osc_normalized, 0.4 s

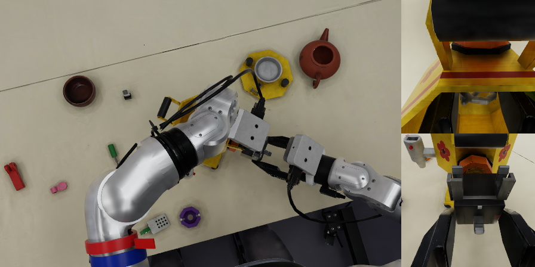R 240 -102 91, 53 76 -39, 82 -57 1, 38. L 294 -23 100, 0 0 -100, -83 55 0, 33. Camera 139 34 833, 21 -5 -98, -22 -97 0

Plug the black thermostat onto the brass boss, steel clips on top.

[0.024, 0.042, -0.001, 0.000, 0.000, 0.000, 1.00, 0.000, 0.000, 0.000, 0.000, 0.000, 0.000, 1.00]
